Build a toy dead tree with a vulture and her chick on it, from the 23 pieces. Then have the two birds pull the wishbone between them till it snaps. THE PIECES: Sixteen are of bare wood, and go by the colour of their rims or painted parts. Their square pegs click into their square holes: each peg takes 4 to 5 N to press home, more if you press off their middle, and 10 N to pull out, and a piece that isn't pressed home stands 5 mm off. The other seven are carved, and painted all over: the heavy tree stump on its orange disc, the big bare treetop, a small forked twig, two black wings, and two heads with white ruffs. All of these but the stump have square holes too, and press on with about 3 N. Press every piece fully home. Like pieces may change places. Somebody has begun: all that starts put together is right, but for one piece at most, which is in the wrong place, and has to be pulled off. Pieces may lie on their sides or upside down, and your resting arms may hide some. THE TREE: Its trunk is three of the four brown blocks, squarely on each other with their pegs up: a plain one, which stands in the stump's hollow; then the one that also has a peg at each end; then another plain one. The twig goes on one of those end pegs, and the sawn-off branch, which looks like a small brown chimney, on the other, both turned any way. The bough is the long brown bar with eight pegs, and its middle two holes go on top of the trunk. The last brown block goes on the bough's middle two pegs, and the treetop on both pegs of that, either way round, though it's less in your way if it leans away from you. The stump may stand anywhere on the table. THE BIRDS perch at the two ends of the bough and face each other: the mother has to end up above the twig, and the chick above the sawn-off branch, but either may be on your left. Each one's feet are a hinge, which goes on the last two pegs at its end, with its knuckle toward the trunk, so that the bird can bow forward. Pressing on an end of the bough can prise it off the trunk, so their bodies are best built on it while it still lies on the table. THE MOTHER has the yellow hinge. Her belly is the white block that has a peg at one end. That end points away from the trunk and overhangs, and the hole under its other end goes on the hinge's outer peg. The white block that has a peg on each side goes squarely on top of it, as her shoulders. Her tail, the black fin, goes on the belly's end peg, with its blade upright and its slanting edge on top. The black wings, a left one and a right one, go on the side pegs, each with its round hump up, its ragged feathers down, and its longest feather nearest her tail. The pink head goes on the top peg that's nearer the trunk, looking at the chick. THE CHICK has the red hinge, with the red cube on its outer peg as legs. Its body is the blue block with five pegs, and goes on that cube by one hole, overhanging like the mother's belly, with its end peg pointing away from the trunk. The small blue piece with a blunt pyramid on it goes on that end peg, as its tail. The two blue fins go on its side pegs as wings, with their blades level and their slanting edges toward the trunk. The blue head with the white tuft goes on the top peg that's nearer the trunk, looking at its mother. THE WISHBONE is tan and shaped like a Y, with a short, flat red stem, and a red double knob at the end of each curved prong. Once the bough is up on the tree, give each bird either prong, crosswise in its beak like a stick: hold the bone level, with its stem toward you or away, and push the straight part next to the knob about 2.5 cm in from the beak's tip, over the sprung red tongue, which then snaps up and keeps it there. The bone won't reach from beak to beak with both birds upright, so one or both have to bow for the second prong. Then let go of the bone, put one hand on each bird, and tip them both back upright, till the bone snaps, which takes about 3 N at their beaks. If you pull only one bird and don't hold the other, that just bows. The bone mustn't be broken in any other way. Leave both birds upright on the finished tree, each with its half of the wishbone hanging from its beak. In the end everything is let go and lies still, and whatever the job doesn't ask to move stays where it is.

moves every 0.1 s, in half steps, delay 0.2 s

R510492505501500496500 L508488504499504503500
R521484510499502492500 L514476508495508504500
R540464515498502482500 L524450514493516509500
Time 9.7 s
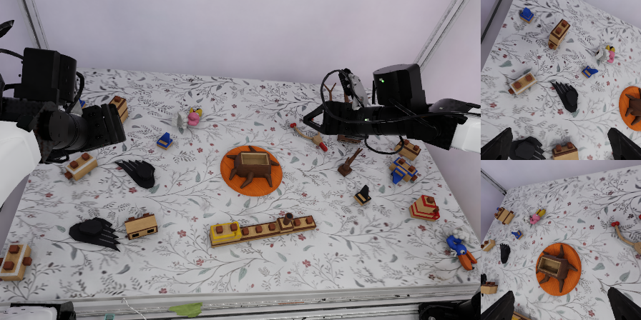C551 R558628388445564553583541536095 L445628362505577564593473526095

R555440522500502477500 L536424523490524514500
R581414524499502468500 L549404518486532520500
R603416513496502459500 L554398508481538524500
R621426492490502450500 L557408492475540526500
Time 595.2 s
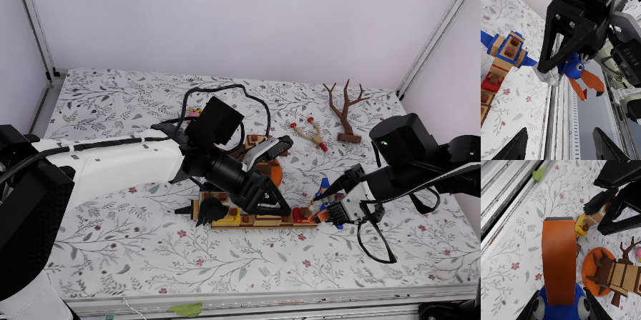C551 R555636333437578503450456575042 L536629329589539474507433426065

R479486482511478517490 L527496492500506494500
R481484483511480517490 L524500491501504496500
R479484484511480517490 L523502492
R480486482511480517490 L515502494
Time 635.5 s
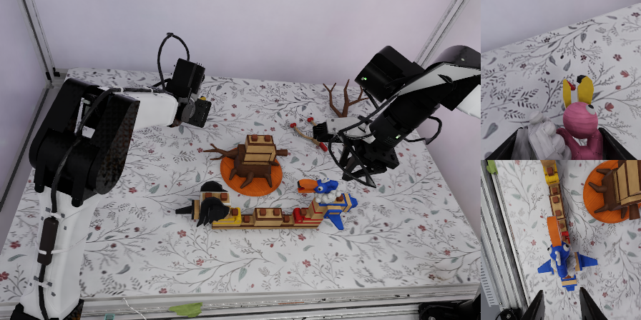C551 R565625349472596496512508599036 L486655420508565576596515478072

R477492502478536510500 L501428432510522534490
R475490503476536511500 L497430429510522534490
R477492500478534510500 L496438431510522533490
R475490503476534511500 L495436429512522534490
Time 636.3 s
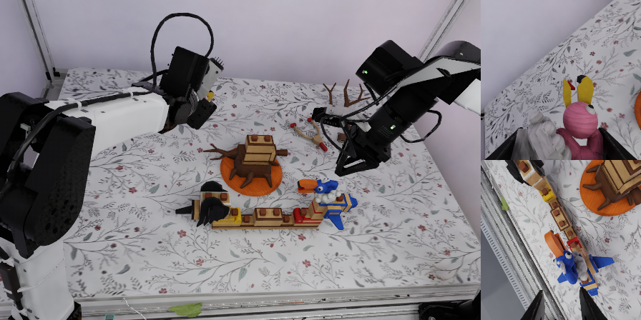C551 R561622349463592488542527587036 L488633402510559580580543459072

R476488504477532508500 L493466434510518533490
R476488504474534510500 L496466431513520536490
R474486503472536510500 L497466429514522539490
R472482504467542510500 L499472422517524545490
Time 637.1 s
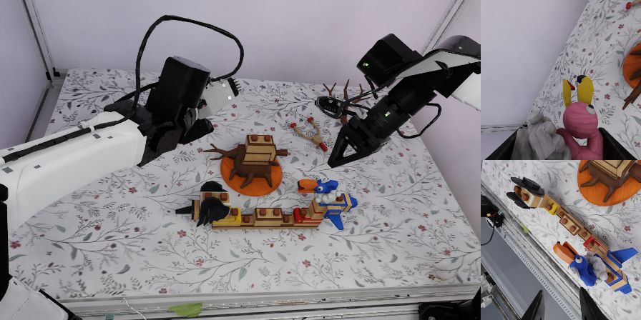C551 R557619350454587481566548558036 L489619381513550586549572451072

R469476507459544511500 L517486443519524553490
R469476509458544509500 L526482448519522553490
R469474509457542509500 L529482451521522552490
R470474511457542509500 L537478457523520551490
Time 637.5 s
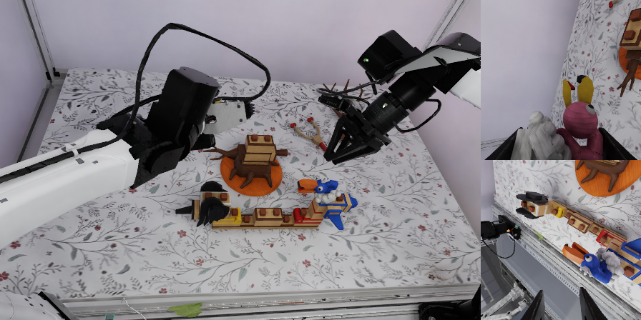C551 R555617351447582477575558533036 L494614372517544588524585453072

R471474508456540508500 L542478459523518551490
R473474508456538508500 L551476460525518551490
R471470508456538508500 L561470463526516548490
R477478506466528506500 L543472478523510534490
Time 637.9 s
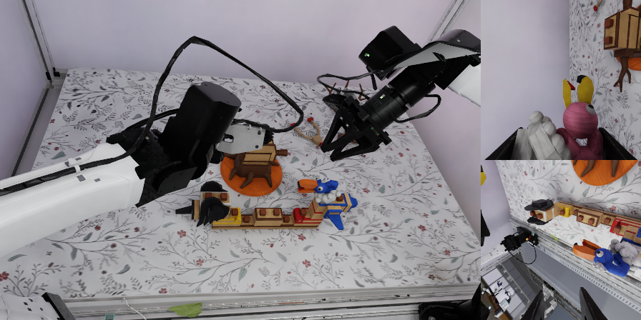C551 R553614352441576473578562505036 L502611365519540590496592460072

R477478508466526506500 L549466482524508530490
R477478508466526506500 L552464479526508529490
R479480508469522507500 L548462480524506525490
R481480507469522507500 L561462469524508525490
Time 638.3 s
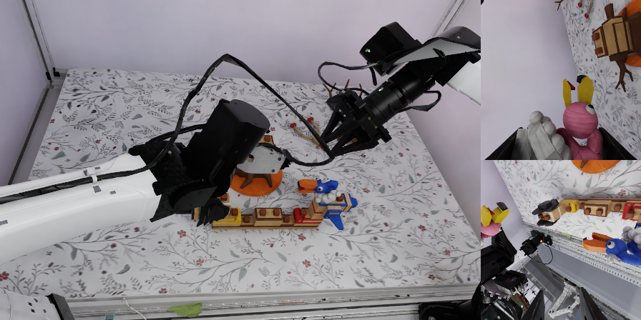C551 R551611353436571470577562483036 L510609360521536591474592469072

R479478508466522506500 L558462466525508527490
R479478508469520507500 L550464469523504523490
R480478509466522506500 L552466462523506523490
R481478507466522506500 L545468465523504521490
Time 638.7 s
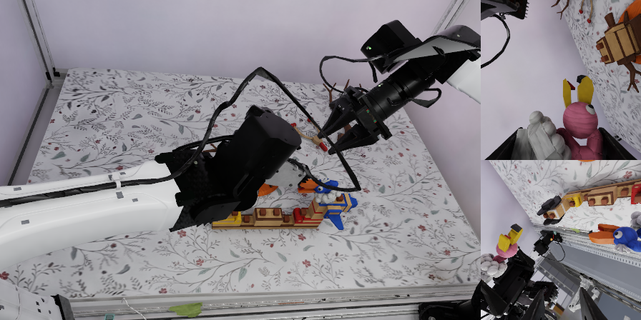C551 R550609353433566467574558466036 L520606355524531592459589481072

R482478509468520505500 L541468466521502522490
R482478509466520506500 L538470469520502518490
R482478509466518506500 L527474475517500513490
R482480509468518505500 L518480479515498512490
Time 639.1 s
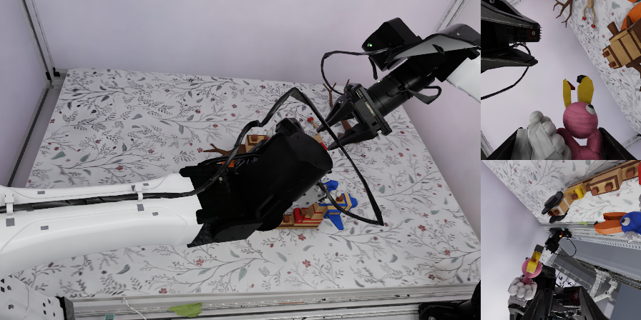C551 R549607354429562466569552450036 L529603349527527593447584491072

R483482506474512505500 L512484485511496507490
R481480507472514506500 L505486492509496501490
R481478507466516506500 L501488497506494498490
R483482506472514504500 L497490499506494498490
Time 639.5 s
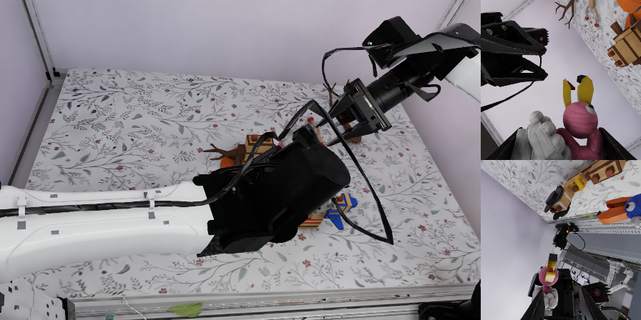C551 R548605355426557464565544437036 L532601345528524593441580497072

R480488503479508506500 L499492498505494496490
R477494500485504506500 L499492498503496497490
R473496497488502507500 L501494497503496497490
R475498494489502506500 L500496500
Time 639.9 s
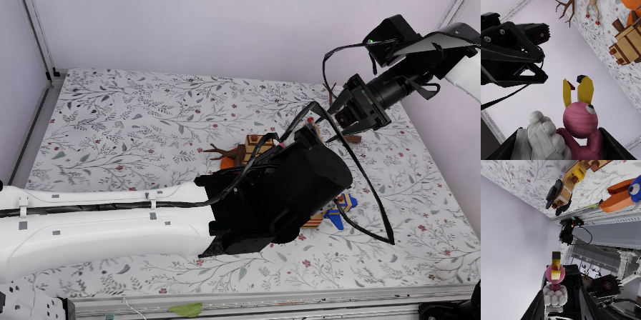C551 R547604356424553463560536429036 L532600345526523594440580498072

R476500492491500505500
R479504490493498505500
R485504488493496505500
R487504488493496505500
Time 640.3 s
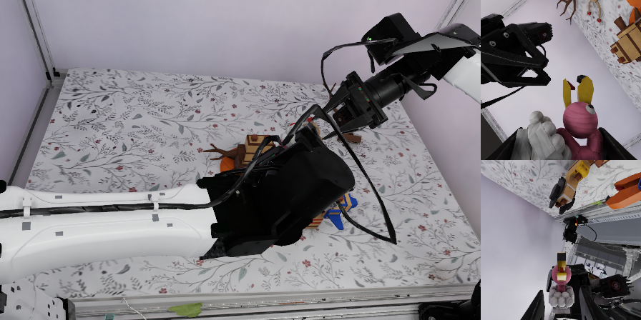C551 R545603357423552464558534426036 L532600345525521594441581498072

R490504489495496504500
R490504489494496502500
R490502491497496503500
R493500494
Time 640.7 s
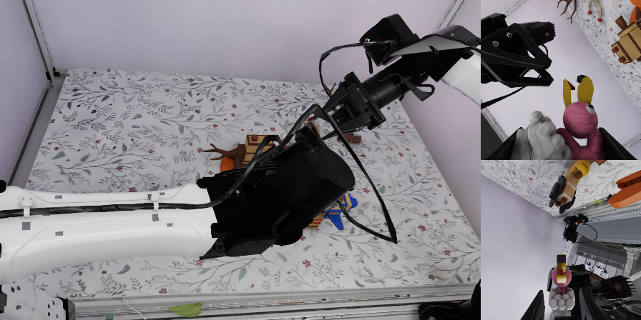C551 R544603356422551463558534426036 L532600345525521594441581498072

R495502498
hold
hold
hold
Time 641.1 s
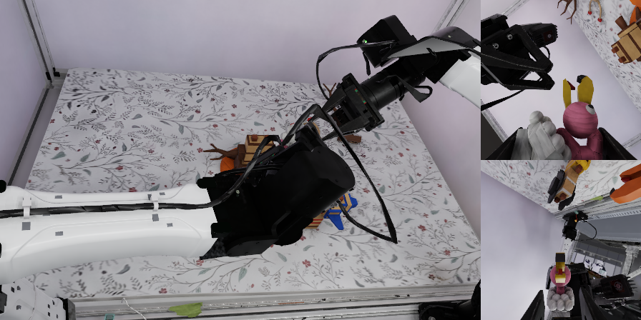C551 R543603355422549461558534426036 L532600345525521594441581498072

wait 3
R490510495
R478516491497500499500
R469520486
R465514487
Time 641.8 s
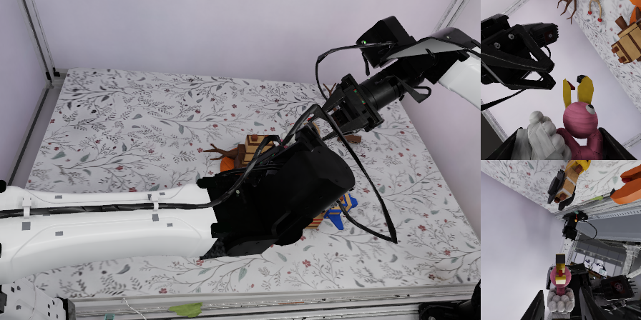C551 R543604355422549461558533426036 L532600345525521594441581498072

R474508493
R480502497
R484500502507504502500
R485500501506504500500
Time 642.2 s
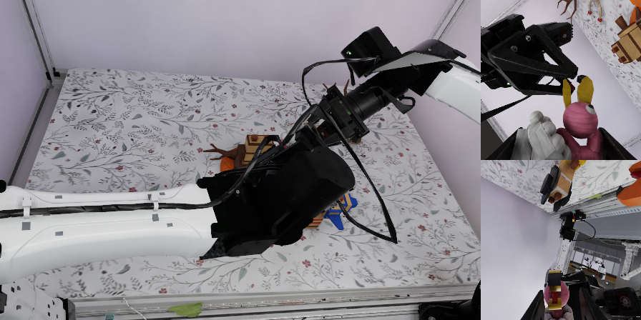C551 R538608351423548458560530426036 L532600345525521594441581498072

R485496499507502502500
R490494502508504499500
R492500501508504499500
R491502499506504500500
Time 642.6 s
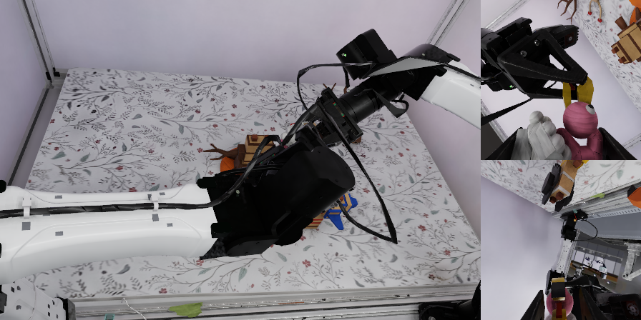C551 R535609351423548458560531426036 L532600345525521594441581498072

R492502503508504499500
R495494504508504499500
R498488505511504500500
R500490506510504498500
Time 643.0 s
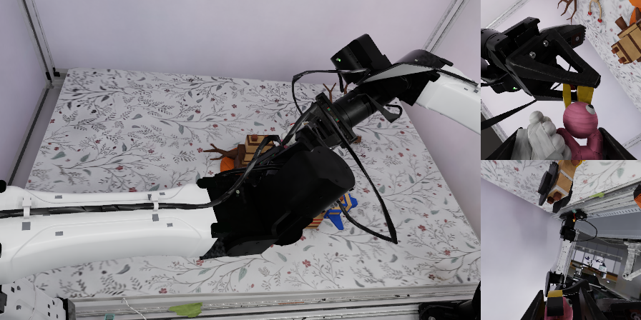C551 R534611350423547457560530426036 L532600345525521594441581498072

R503490508510504498500
R503490508510504498500
R503488508508504499500
R502488506509504501500
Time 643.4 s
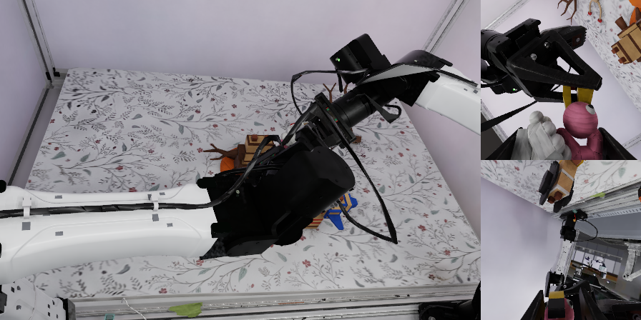C551 R533611350423548457560530426036 L532600345525521594441581498072

R501486504507502502500
R501484502505502502500
R502484499
R501482497
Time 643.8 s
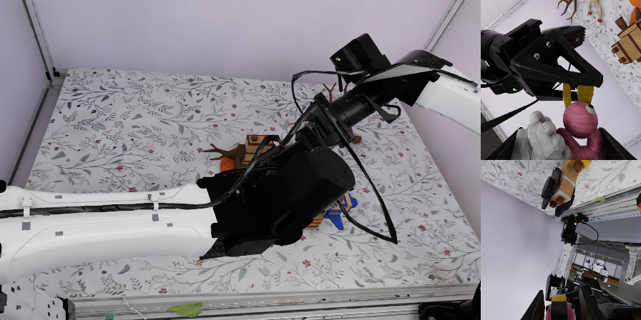C551 R533612351423550459559530425036 L532600345525521594441581498072

R501484497
R499490498
hold
hold
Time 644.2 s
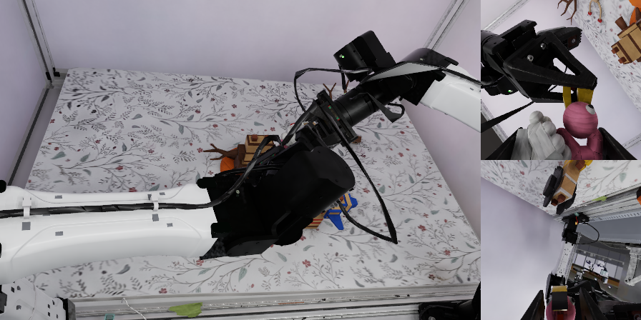C551 R534610350423550460559532426036 L532600345525521594441581498072

hold
hold
R498502501500498500464
R500502500500498500464
R500502500500498500480
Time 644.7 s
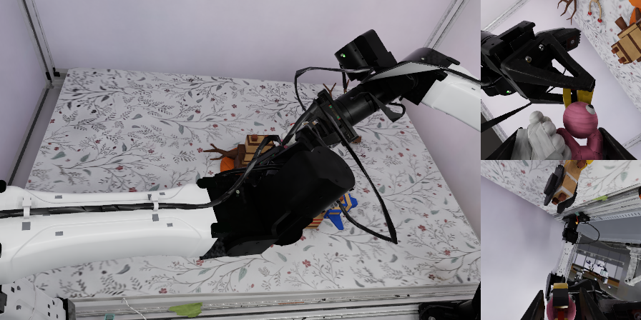C551 R534609350422549461558533426028 L532600345525521594441581498072

R500504500498498501489
R500504500498498501489
R500504500498498501489
R500504500
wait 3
R500504500
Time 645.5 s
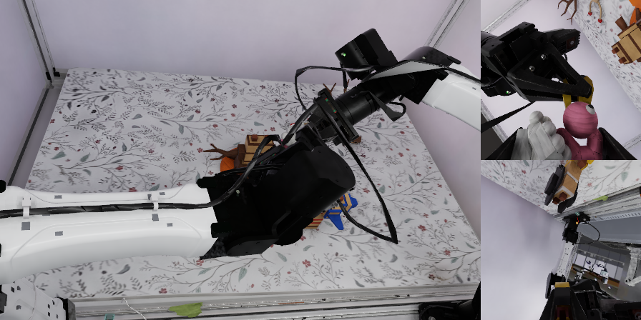C551 R534609350422550461558533426012 L532599345526521594441581498072

hold
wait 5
L502498499500500500523
L500498500500500500523
L500498500500500500519
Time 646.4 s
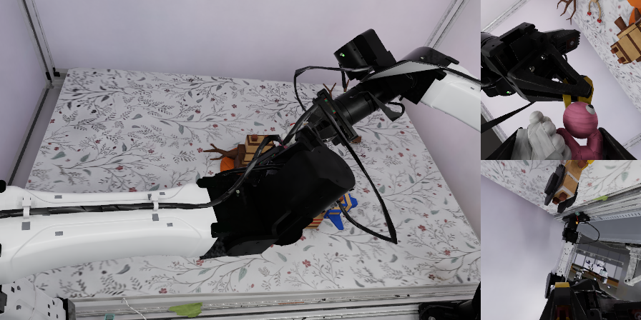C551 R533609350423549460559533426012 L532600345525522594441581497074

hold
L501498485
L500498470497500499500
L496498442496498499500
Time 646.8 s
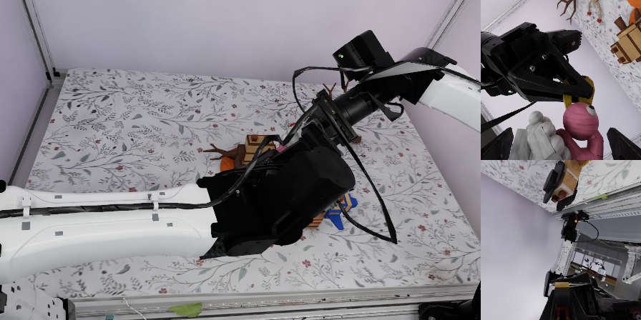C551 R533609350423548459560533427012 L532600345525522594441581497094

L488496419492498501500
L481492437494496500500
L468484437496492499500
L460482438496490501500
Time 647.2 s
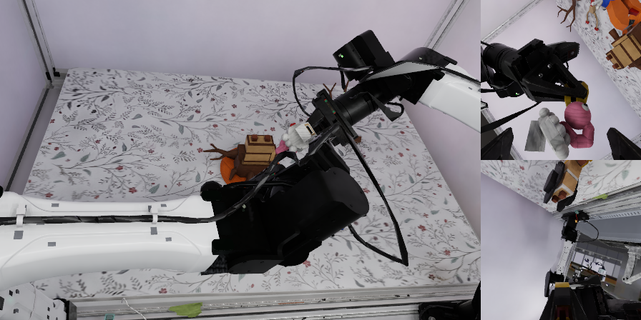C551 R533609350423548459559533427012 L534600336528524593441581497094

L460482432497490503500
L472470440486496503500
L478460463477496502500
L488460502464494500500
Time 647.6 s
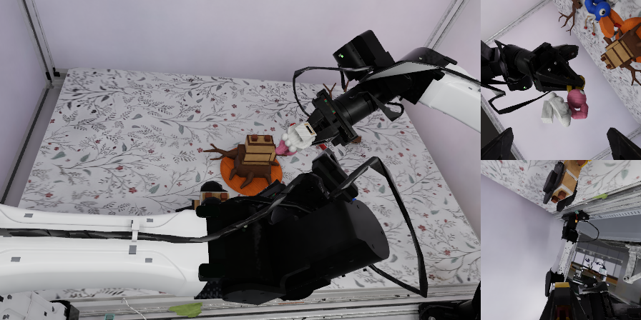C551 R533609350423548459559532426012 L533596325529526592443582495094

L500482523455496504500
L506516540446498509500
L506534545440500511500
L504538541439504507500
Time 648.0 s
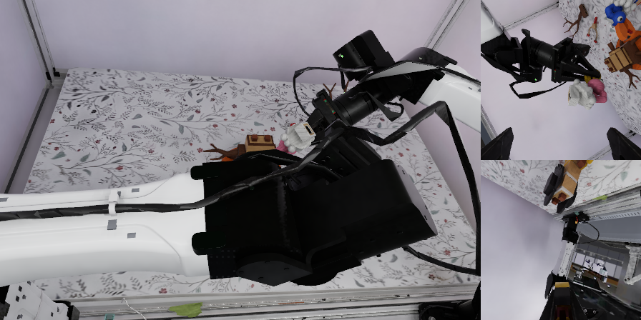C551 R533610351423549460559532426012 L534583325531535589452586483094

L501538538437506504500
L495544532438506499500
R499496498 L493548526437506497500
R499496498 L488556519435506496500
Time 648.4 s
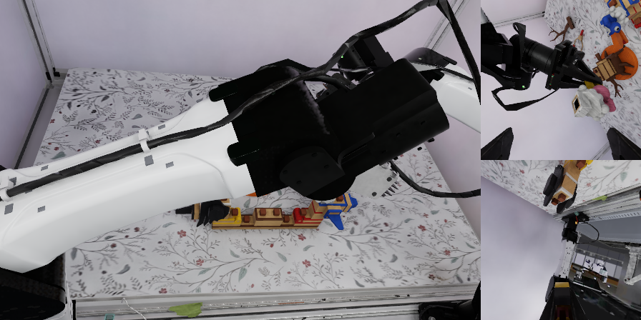C551 R534610350423549460559532426012 L536581335531554578455581462094

R499496498 L486558514434506494500
R499496498 L482562509433504492500
R499496498 L477564502435504490500
R499496498 L477560496434504488500
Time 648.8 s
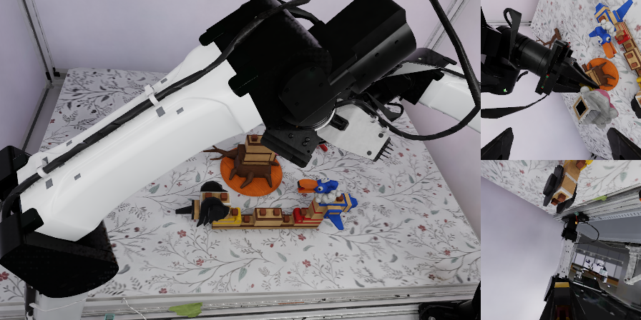C551 R534610350423549460559532426012 L534584342536570562461572442094

R499496498 L478556493435504485500
R500496500 L481552490434502484500
L483552487434500484500
L481548483434500482500
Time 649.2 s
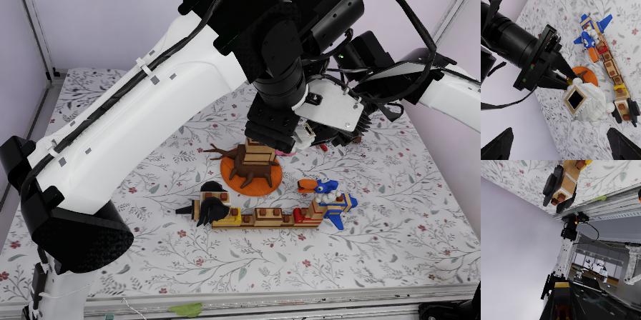C551 R534610350423549460559532426012 L529589346541580544468557425094

L481544483435498479500
L480540480435498479500
L481540477435496479500
R498486501 L482540475434496477500
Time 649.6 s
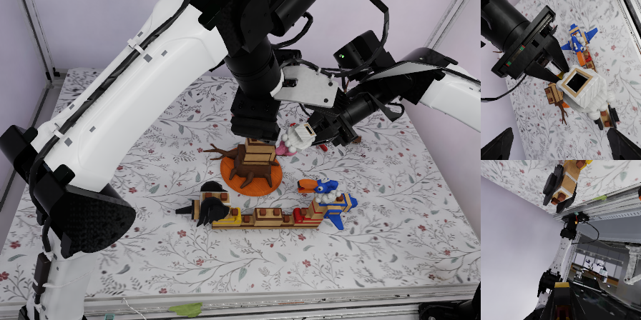C551 R534610350423549460559532426012 L525593349548584525476540412094

R496472501 L482540475433496475500
R497456503 L482530475438496476500
R497446503503500501490 L488510473449496476500
R497460503 L493498470458498477500
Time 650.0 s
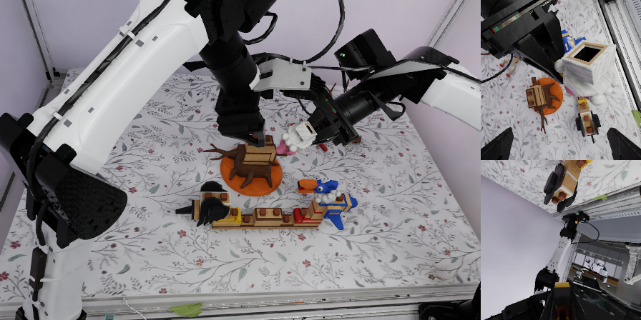C551 R534607350422549460559533426012 L520598350555583507484519403094

R497486503495500491490 L496502465462500482500
R495508504492500490490 L497504467467500486500
R497516503497498492490 L493502470469500486500
R499516503502498495490 L492498471469498486500
